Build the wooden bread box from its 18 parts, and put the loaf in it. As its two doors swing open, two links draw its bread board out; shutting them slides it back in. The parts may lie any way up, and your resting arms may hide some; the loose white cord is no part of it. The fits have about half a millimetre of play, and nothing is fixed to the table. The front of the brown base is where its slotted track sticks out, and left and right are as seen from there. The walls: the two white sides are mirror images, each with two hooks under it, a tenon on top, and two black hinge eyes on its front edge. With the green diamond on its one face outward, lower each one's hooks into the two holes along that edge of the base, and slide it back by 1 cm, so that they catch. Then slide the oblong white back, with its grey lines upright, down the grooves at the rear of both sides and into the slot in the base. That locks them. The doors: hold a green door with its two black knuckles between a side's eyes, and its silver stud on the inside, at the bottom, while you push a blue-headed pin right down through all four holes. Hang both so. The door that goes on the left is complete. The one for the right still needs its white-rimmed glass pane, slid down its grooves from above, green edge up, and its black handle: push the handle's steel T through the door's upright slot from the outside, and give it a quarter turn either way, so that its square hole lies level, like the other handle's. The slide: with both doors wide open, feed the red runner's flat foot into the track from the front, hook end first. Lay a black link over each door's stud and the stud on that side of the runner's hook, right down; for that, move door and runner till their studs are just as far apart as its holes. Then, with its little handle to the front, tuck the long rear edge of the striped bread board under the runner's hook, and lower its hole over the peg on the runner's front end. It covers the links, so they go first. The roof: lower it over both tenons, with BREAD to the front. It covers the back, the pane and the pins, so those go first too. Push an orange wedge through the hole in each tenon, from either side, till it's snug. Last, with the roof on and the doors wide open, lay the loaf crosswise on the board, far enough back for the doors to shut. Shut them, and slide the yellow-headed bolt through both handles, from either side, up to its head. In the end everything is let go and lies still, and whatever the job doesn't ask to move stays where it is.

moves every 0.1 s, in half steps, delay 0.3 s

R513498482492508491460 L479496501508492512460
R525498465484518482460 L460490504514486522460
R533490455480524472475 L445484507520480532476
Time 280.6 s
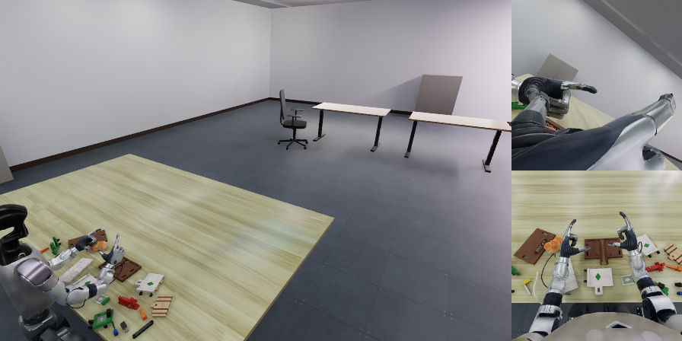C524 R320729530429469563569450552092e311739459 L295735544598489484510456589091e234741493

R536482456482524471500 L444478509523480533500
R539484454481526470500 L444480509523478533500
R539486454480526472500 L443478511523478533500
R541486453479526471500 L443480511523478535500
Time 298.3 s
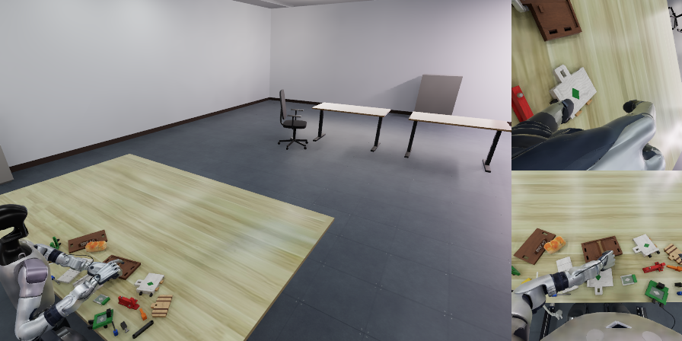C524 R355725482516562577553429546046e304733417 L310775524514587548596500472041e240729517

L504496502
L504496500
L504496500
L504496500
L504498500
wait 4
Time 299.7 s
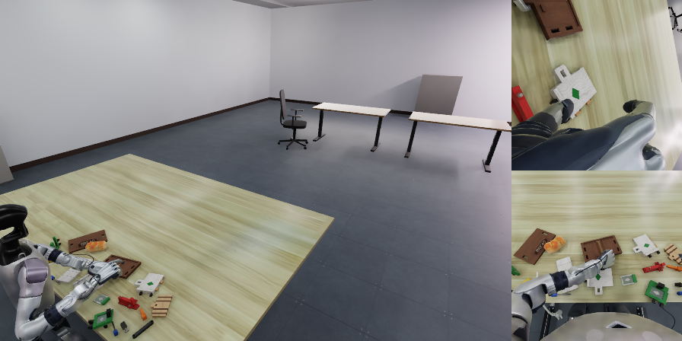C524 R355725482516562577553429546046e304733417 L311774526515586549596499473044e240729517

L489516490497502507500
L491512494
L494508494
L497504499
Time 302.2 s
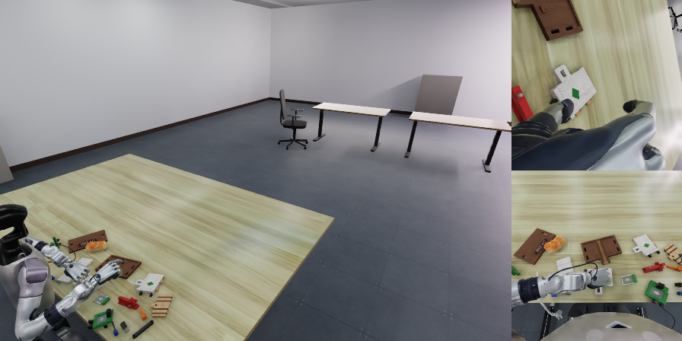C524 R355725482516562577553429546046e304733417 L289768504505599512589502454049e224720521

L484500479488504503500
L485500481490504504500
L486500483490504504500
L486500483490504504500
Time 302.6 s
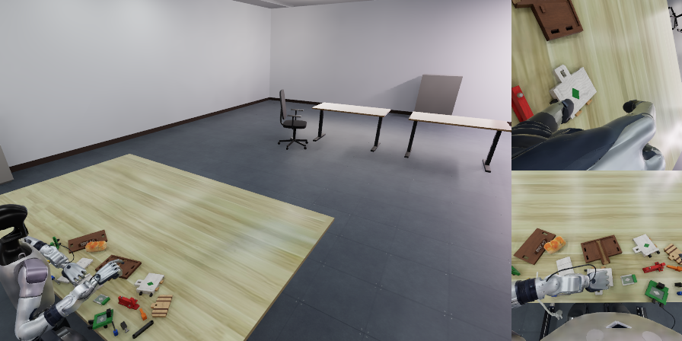C524 R355725482516562577553429546046e304733417 L287768501503600506587501451049e223720521

L489500486492502503500
L494500490494502502500
L497500492
L498500494
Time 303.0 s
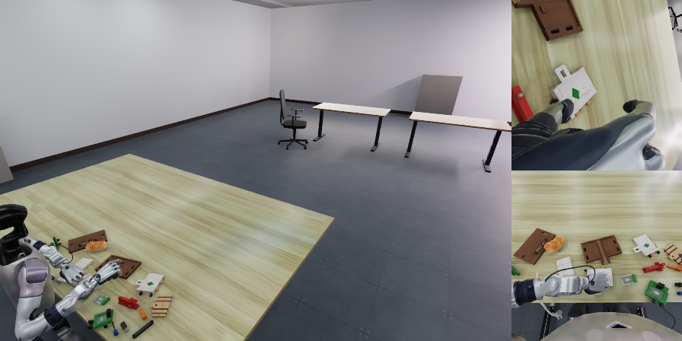C524 R355725482516562577553429546046e304733417 L285768500501600503586501450049e222719521

L498500497
hold
hold
hold
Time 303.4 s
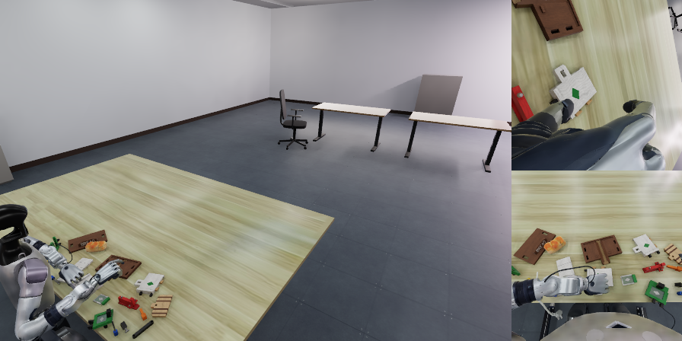C524 R355725482516562577553429546046e304733417 L284768499501600502586500449049e222719521

hold
hold
L500514500
L500524500
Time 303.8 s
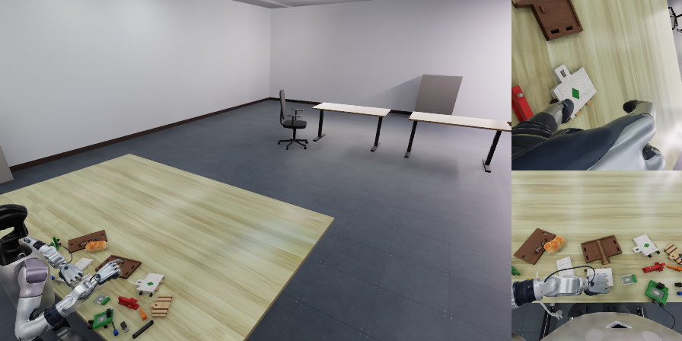C524 R355725482516562577553429546046e304733417 L284768499501600501586500449049e222719520

L500530500
L499526503
L499518503
L501516502
L501516502
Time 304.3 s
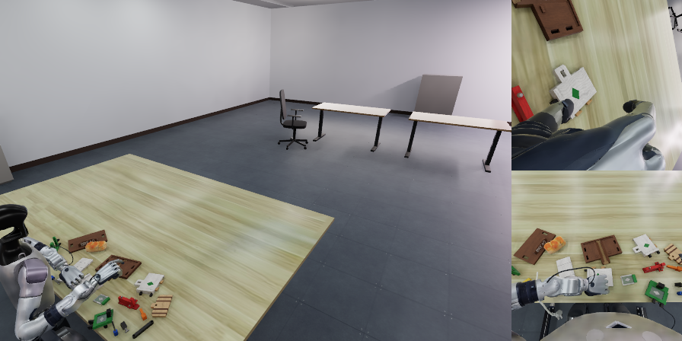C524 R355725482516562577553429546046e304733417 L284772498500600499586499449049e222721520

L501518502
L501518502
L501512502
L501508502
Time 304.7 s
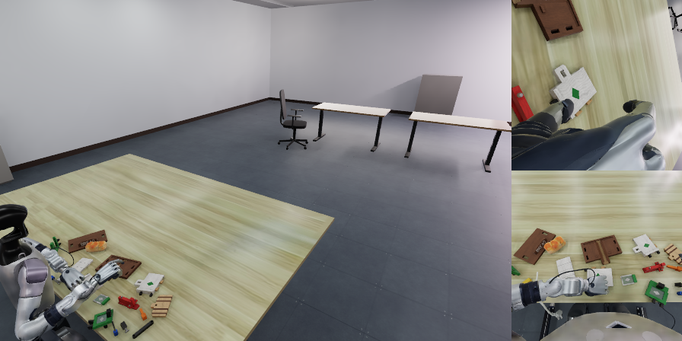C524 R355725482516562577553429546046e304733417 L284774498500600499586500449049e223722519

hold
hold
hold
L500504500502500499486
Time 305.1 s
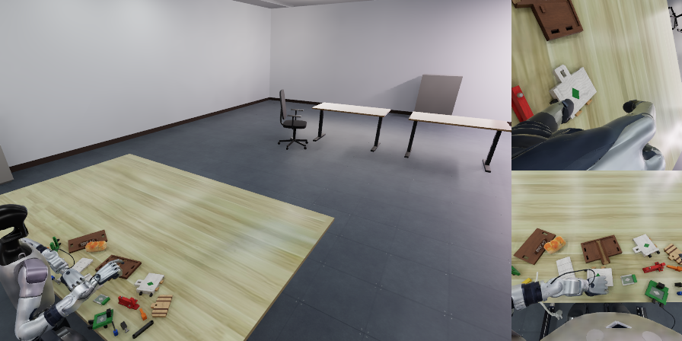C524 R355725482516562577553429546046e304733417 L284776498500600499586500449049e223722519

L500506500502500499486
L503506501500498500460
L503500498501498497463
L503500501502498499469
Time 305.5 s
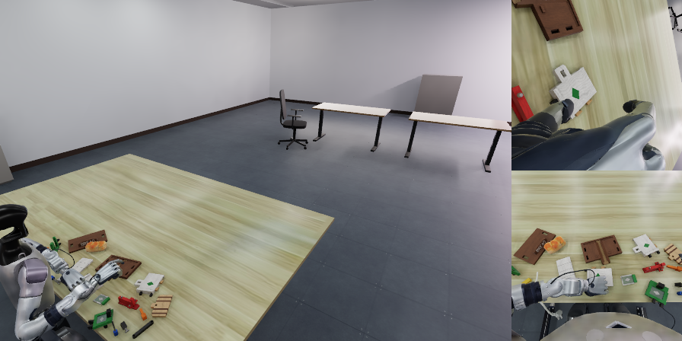C524 R355725482516562577553429546046e304733417 L283776498500600499586500449039e223722519

L500500500502500499469
L500500500501502502469
hold
hold
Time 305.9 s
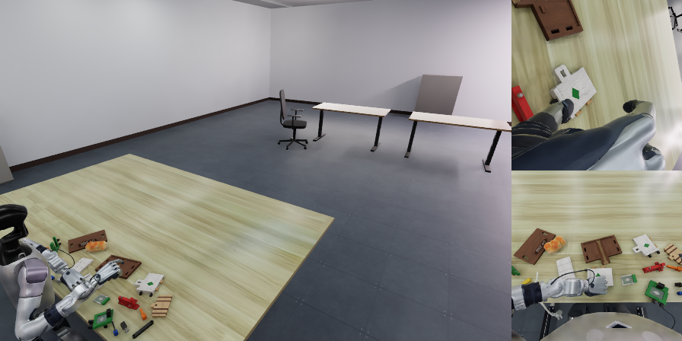C524 R355725482516562577553429546046e304733417 L284776498501600499587499450034e223723519

hold
hold
L498474501500500500490
L498448501497498499490
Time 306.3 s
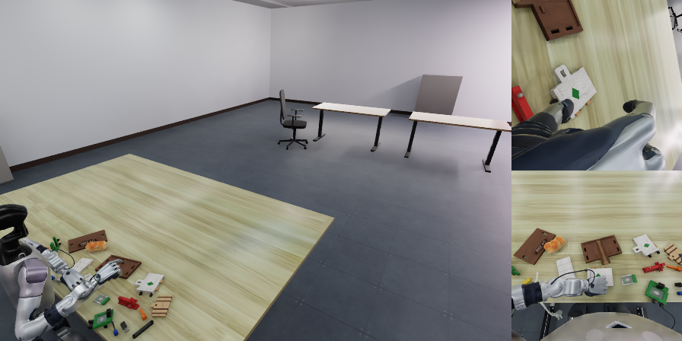C524 R355725482516562577553429546046e304733417 L284776498500600500586500449034e223722519

L502434511486488493490
L512434516471480485490
L513442525466474484490
L514444526463472483490
L514448529463470483490
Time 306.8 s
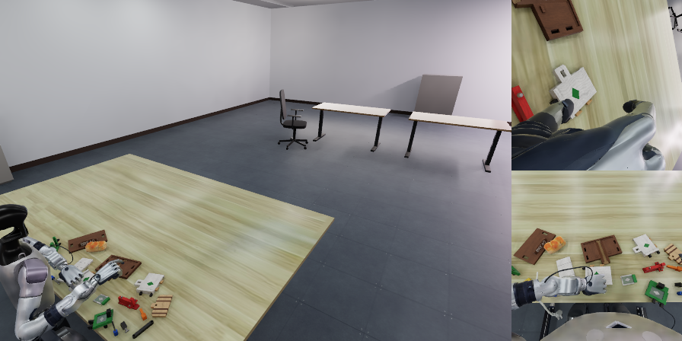C524 R355725482516562577553429546046e304733417 L283769501501600495589497454034e220718520

L512450533463470483490
L512452533463470483490
L513452535465468482490
L513454535465468482490
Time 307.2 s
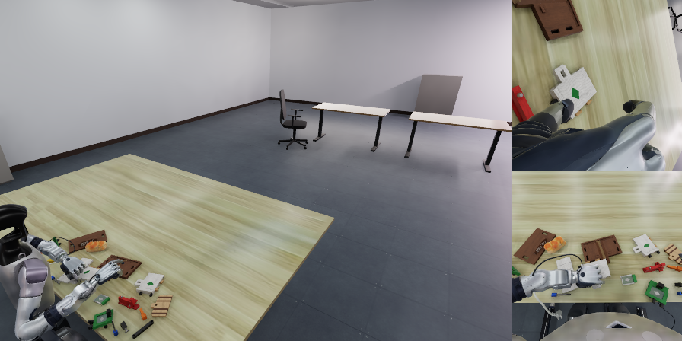C524 R355725482516562577553429546046e304733417 L284761505511596476594482471034e217714521

L512456537465468482490
L512458537465470482490
L510460538465468482490
L510462538465468482490
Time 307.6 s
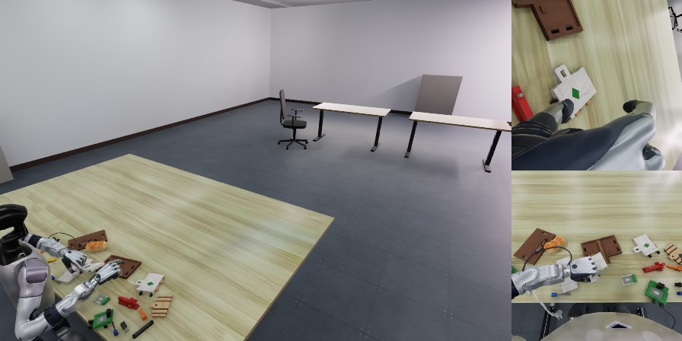C524 R355725482516562577553429546046e304733417 L285754511524589460595471493034e214712520

L510462541465468482490
L510466541465468482490
L510468541465468482490
L510472541465468482490
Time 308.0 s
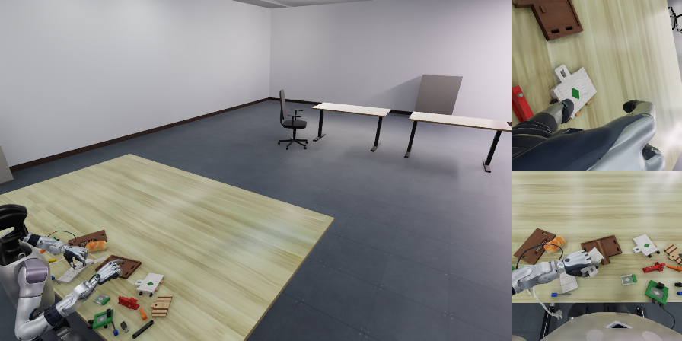C524 R355725482516562577553429546046e304733417 L287750516539576448592464516034e213711519

L510472541467468481490
L510474541467468481490
L508476542467468481490
L510480541465468482490
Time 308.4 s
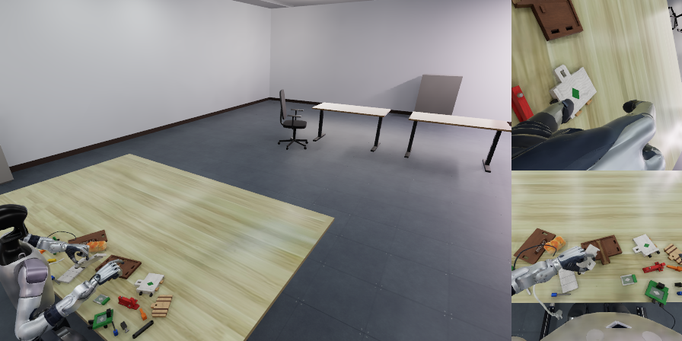C524 R355725482516562577553429546046e304733417 L288747521552563443586463536034e213712519

L508484542466468484490
L508486542468468483490
L506488546468466483490
L506492546468466483490
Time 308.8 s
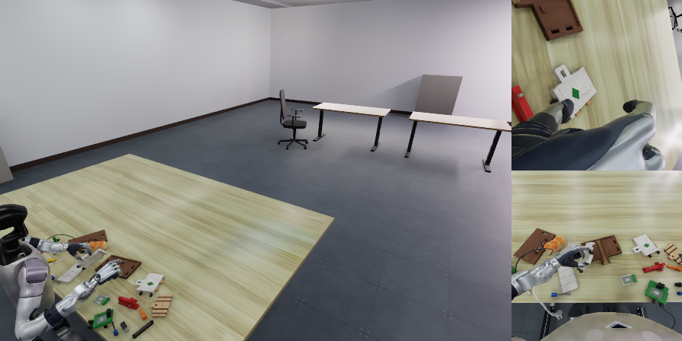C524 R355725482516562577553429546046e304733417 L289745526568544441573467560034e213715517

L506494546466466484490
L505496544467466486490
L505498544469466484490
L504498543471470485490e506526484
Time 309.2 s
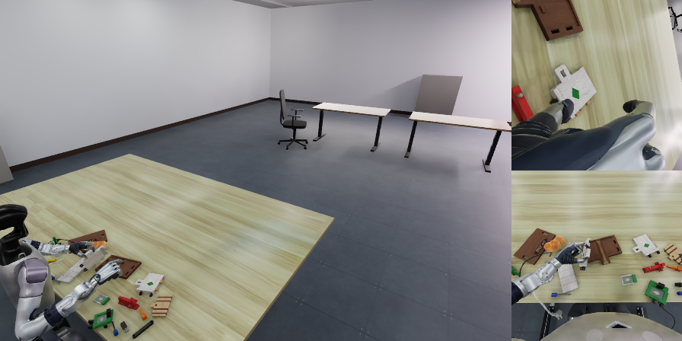C524 R355725482516562577553429546046e304733417 L291744532581527447559476577034e214719516

L503500538474472486490
L501498535479478490490
L500494526488486493490
L498496523488486493490
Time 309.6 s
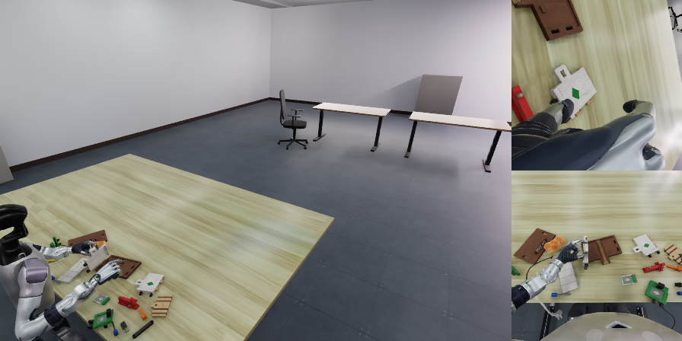C524 R355725482516562577553429546046e304733417 L292745536589513457545487588034e215722514

L500496522488486493490
L502498525485482491490
L500498526485482491490
L499498520490486495490
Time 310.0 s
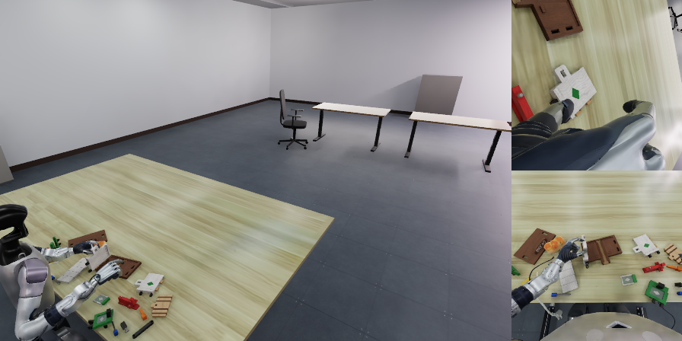C524 R355725482516562577553429546046e304733417 L292746540593505464536495593034e216724513

L497496514496492498490
L498494508
L498494508
L498494508
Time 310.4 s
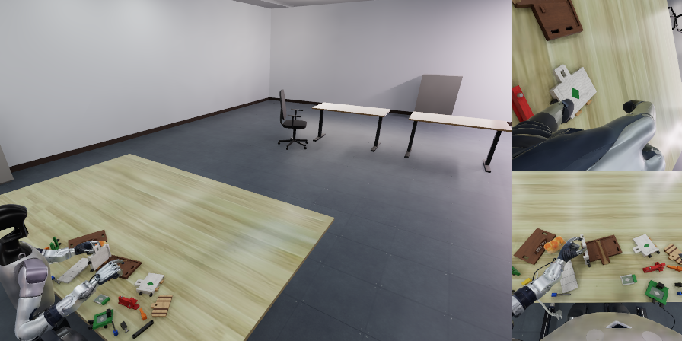C524 R355725482516562577553429546046e304733417 L293747542596500471529501596034e217726512

L497494507
L499494506
L499494503
L501496502
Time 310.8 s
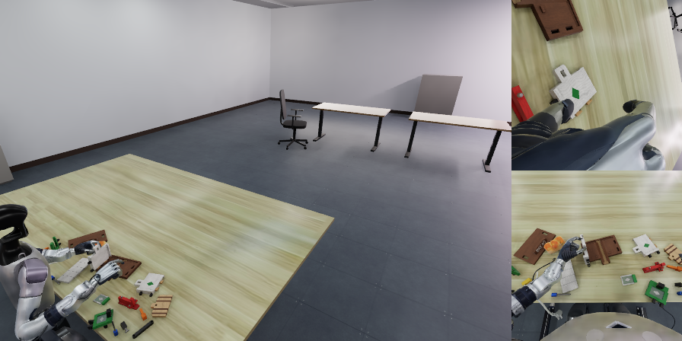C524 R355725482516562577553429546046e304733417 L293747542596500471529501596034e217726512

hold
hold
hold
L504498502501500497490
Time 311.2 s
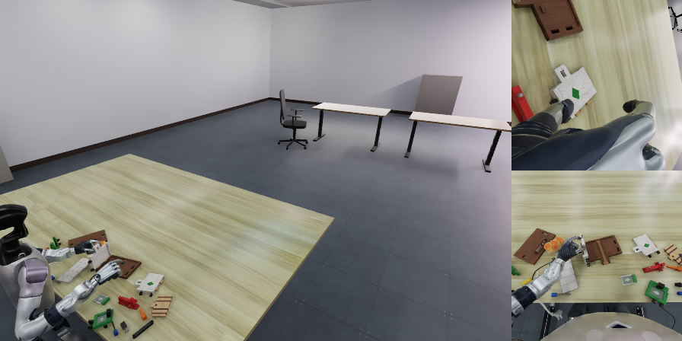C524 R355725482516562577553429546046e304733417 L292746543596500472528500596034e217726512

L508496505502498496490
L506498506
L502500503
hold
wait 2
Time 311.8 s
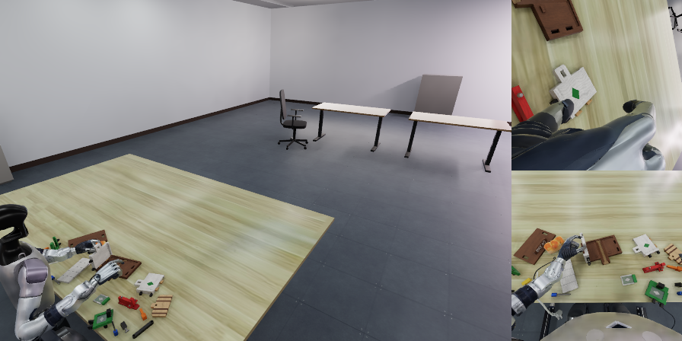C524 R355725482516562577553429546046e304733417 L293746544596498473527500596034e218726512

hold
L501502502
L501506502
L502510503
L503512501
L503512501
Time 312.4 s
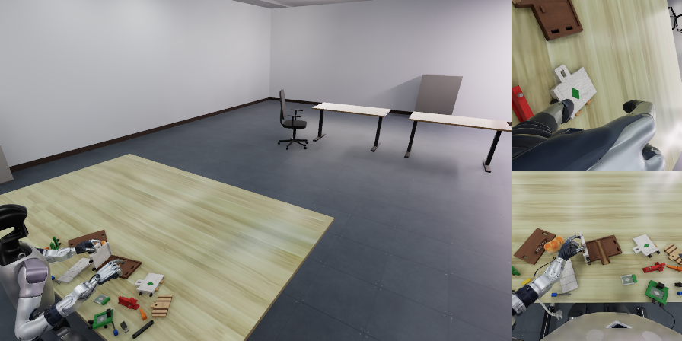C524 R355725482516562577553429546046e304733417 L293746544596498474526500596034e219726512

L502512499
L502516499
L501520497
L499518498
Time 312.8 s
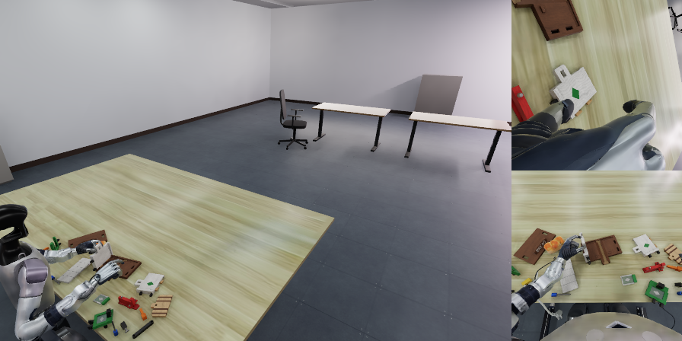C524 R355725482516562577553429546046e304733417 L293747545596497474526499596034e220727512

L499518498498500508490
L497518499498500508490
L497518499498500508490
L497518499498500508490
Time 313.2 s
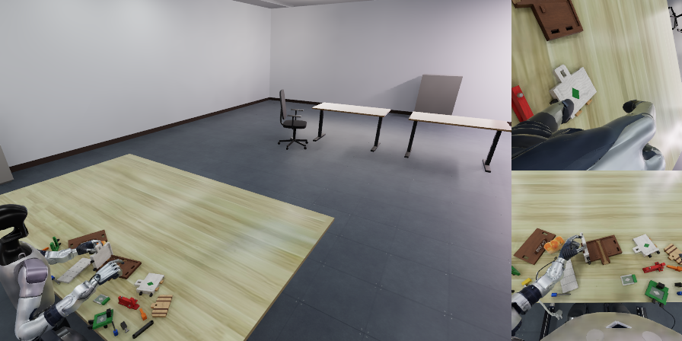C524 R355725482516562577553429546046e304733417 L294747544596495473527497596034e221728512

L497518499498500508490
L497518499498500508490
L497516499499500506490
L497516499499500506490
L497514499
L499512498497500507490
L499512498497500507490
L497514499497498507490
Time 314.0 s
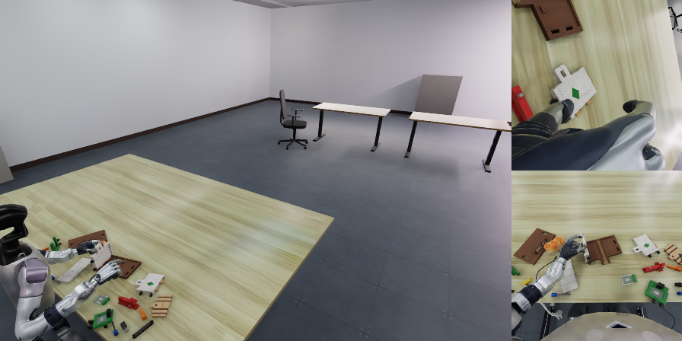C524 R355725482516562577553429546046e304733417 L294747544596495472528497596034e221728512

L496516500497498507490
L496516500497498507490
L496516500497498507490
L496516500497498507490
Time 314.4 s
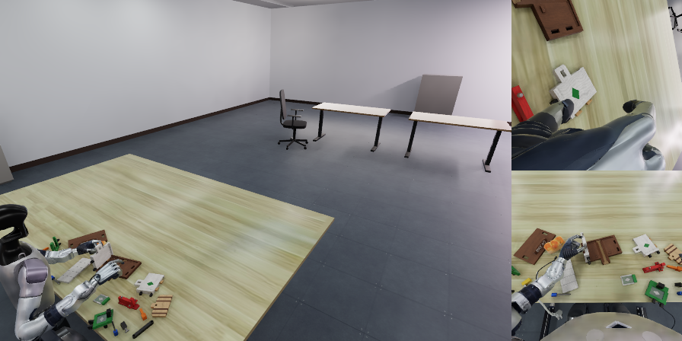C524 R355725482516562577553429546046e304733417 L294747544596495471528497596034e221728512

L496508500497498507490
L496500500497498507490
L496492500
L496480500
L497482499
L497488499
L500490500498500494490
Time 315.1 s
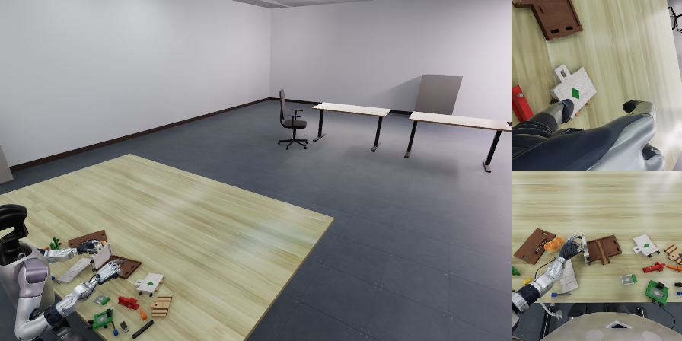C524 R355725482516562577553429546046e304733417 L294747544596500472528499596034e219727512

L500490500500500493490
L502490499498500494490
L501490497
L501492497
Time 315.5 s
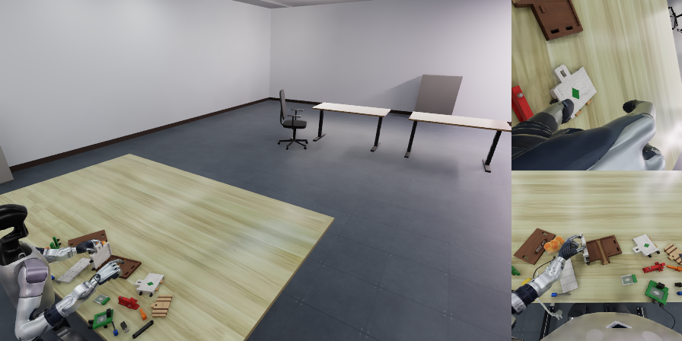C524 R355725482516562577553429546046e304733417 L294747544596501472528499596034e219726513

L500494500
L500494500
hold
hold
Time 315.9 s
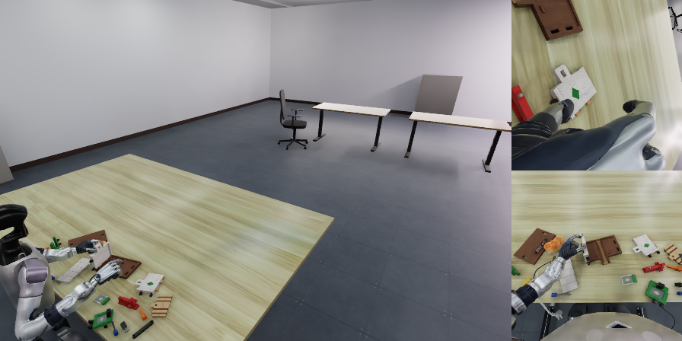C524 R355725482516562577553429546046e304733417 L294746544596499473527500596034e219726512

hold
hold
hold
L498500497501500497490
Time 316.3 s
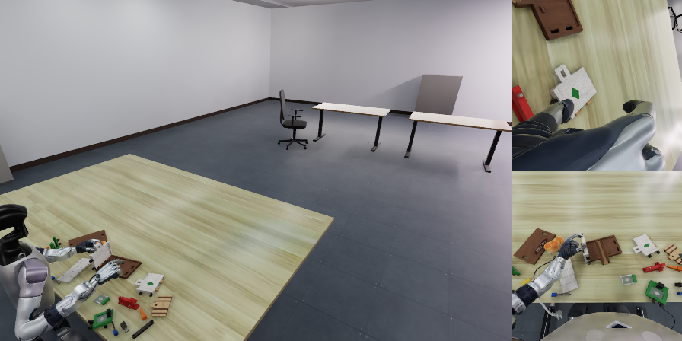C524 R355725482516562577553429546046e304733417 L294745544596498472528499596034e218726512

L496498493501500494490
L496498493
hold
hold
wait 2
